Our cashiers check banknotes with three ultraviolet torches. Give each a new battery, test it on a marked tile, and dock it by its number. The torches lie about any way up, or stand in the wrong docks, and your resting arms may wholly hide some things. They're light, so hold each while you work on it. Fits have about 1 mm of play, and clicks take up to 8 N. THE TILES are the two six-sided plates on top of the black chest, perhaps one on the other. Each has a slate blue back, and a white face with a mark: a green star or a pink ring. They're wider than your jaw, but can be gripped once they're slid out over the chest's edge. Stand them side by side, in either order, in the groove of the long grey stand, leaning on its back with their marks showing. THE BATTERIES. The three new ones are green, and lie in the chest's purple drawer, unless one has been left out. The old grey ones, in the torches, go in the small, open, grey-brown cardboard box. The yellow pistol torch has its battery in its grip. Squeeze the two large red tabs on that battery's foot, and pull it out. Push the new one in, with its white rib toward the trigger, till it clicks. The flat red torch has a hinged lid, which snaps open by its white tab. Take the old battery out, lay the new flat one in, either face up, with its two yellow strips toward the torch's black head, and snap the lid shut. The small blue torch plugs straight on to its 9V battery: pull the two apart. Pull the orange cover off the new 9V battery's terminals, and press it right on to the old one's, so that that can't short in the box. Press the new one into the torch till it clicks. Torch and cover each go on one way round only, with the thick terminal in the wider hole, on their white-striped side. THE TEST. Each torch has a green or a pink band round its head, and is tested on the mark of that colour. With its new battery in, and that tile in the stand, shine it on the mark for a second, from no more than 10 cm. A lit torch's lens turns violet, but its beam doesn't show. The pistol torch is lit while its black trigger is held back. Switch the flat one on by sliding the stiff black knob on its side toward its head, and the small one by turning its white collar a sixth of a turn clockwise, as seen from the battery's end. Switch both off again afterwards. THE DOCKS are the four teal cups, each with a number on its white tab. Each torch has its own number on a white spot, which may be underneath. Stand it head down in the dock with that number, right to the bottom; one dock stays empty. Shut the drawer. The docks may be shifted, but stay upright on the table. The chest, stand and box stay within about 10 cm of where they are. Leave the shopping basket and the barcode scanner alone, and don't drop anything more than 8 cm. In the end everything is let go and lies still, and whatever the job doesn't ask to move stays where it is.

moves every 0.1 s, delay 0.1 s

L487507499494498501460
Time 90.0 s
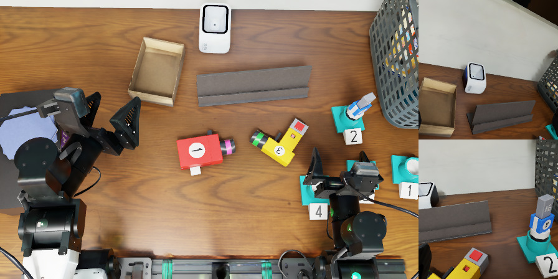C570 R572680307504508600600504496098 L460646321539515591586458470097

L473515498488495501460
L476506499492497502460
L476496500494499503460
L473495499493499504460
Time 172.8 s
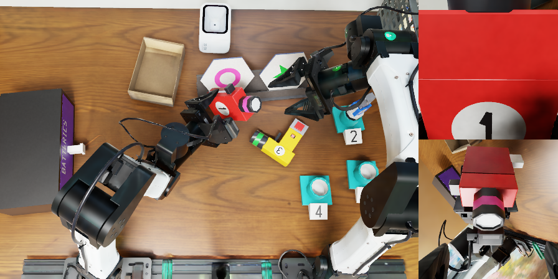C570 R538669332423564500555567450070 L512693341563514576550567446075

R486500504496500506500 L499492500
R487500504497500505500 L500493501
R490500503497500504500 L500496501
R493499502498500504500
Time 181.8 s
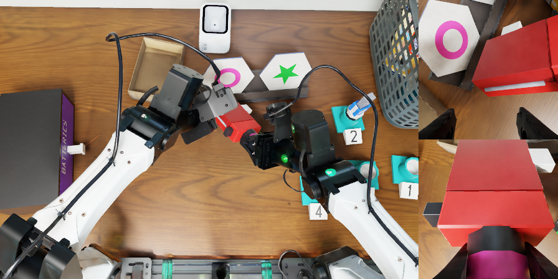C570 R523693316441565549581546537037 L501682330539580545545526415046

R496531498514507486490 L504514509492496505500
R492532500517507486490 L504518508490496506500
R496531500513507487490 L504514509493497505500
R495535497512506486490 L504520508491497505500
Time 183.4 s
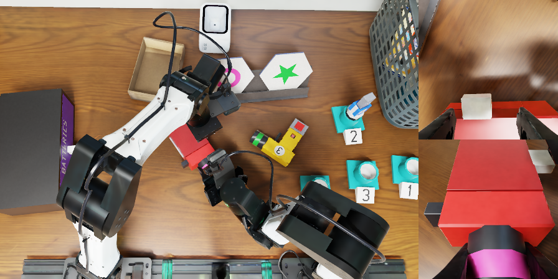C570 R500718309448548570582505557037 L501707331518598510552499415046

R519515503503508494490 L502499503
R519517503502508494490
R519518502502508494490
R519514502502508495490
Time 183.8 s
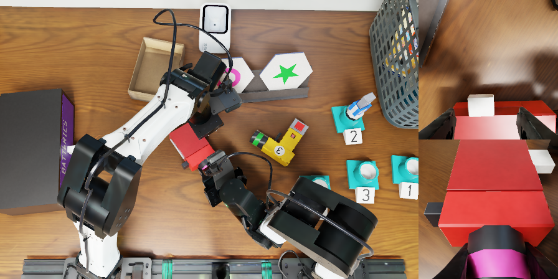C570 R500721309448548571582504557037 L502706332519598511552499415046

R519511503502508495490
R519508502502508495490
R519508503503508495490
R519508503503508495490
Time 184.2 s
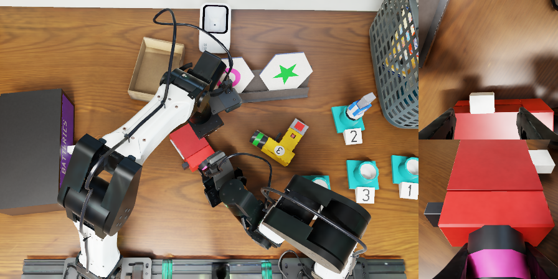C570 R500722309448548571582504557037 L502706332519598511552499414046

R519508502502508495490
R518508502502508494490
R514506503501507496490
R511505503501506497490
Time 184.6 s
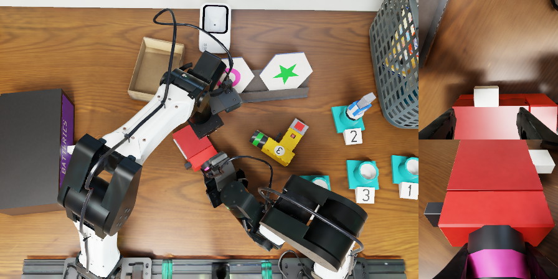C570 R502722309451548573584502555037 L502706332519598511551499414046

R509504502500504498490
R506504500
R503503499
R502503499
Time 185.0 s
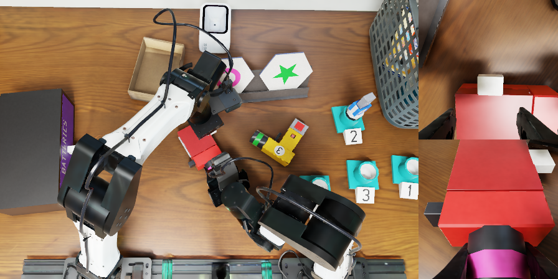C570 R505723310455547576586499552037 L502706332519598511551499414046

R501503499
R501502499
R501502499
R500502499
R500502498
R500502499
R500502499
R500502499
R500502499
R500502499
R500502499
R500502499
R500502499 L504507497500500499500
R500502498 L508514495500501498500
R500502498 L509519495
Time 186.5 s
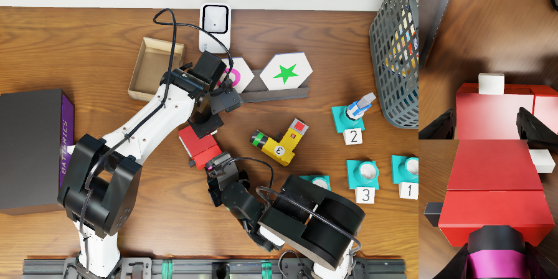C570 R505723310455547576586500551037 L502706333520597512551500414046

R500502499 L505525490
L504526491497501500500
L504523491
L504519491
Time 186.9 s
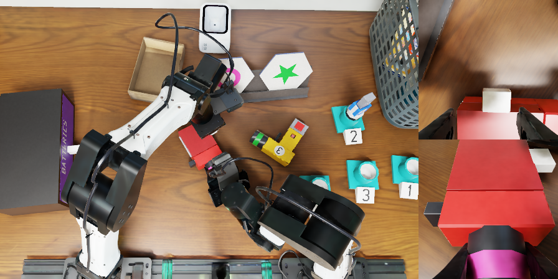C570 R505723310455548576586499551037 L504711334522597513551500414046

L503517491497500501500
L503516492
L503516493
L504516495
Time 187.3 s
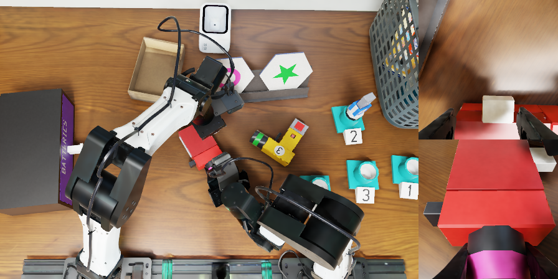C570 R505723310455548576586499551037 L504714335522597513551500414046

L504515495
L504512495
L504508495
L504505495
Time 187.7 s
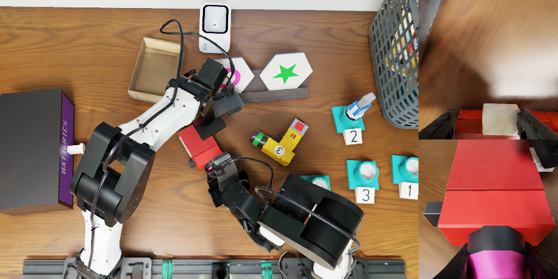C570 R505723310455548576586499551037 L504717335521597512551499414046

L504505494
L504505494
L502505494
L499505494
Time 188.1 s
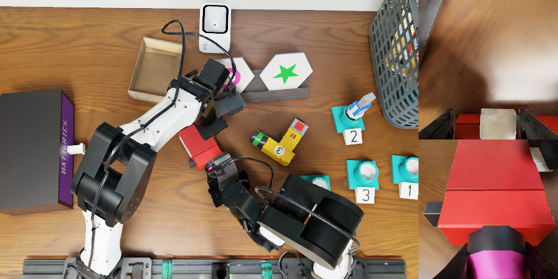C570 R505723310455548576586499551037 L505717335522597512551499414046

L498504496
L499503497
L499502498
L499501498
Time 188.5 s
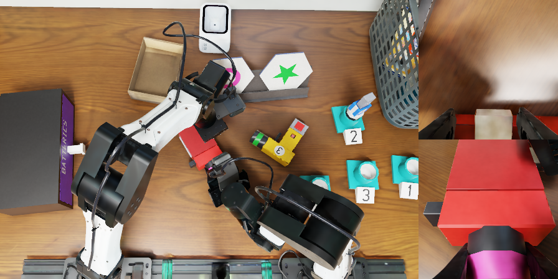C570 R505723310455548576586499551037 L505718334522597512551499414046

L498501498
L498501498
L499501498
L498501499
L498501499
L499501499
hold
L498501499
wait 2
L499501499500500500476
L499500499500500500476
L499500500500500500489
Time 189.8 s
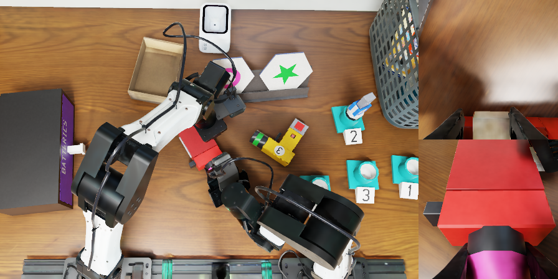C570 R505723310455548575586499551037 L506718334523597511551498414030

L499499502501500501495
L499499502501500501495
L499499502501500501495
L499499502501500501505
L500499502
L499499502
L499499502
L499499502
L500499502
L500499502
L499499502
L499499502
L499499502
L500499501
L500499501
L500498502
L499499502
L500499502
L500499502
L500498502
L500499501
L500499501
L500499501
L500499501
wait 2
L500499501
L501499501
R504512492495499497490 L500499501
R509524485490497495490
R509525484490497495490
R509524485491498495490 L499492501
